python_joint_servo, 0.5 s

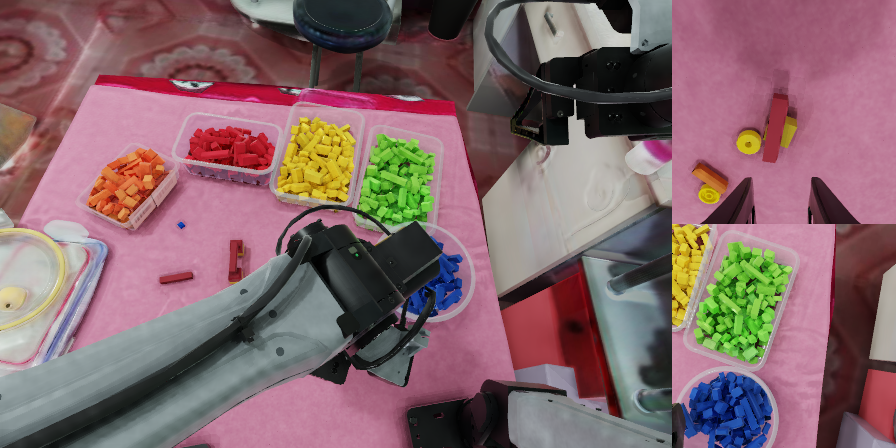R joints -12 77 99 -83 -5 -10, 280 -277 313, 48 -1 -88, -1 -100 0, 98. L joints -63 95 67 -61 0 54, 134 -28 85, 1 -2 -100, -89 45 -2, 27. Camera 66 12 560, 43 -15 -89, -14 -99 9
right.servo_j([-0.217, 1.352, 1.724, -1.449, -0.093, -0.178])
right.gripper.move(0.098)
left.servo_j([-1.098, 1.651, 1.172, -1.071, -0.003, 0.941])
left.gripper.move(0.027)

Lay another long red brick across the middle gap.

left.servo_j([-1.100, 1.707, 1.185, -1.045, -0.003, 1.141])
left.gripper.move(0.026)
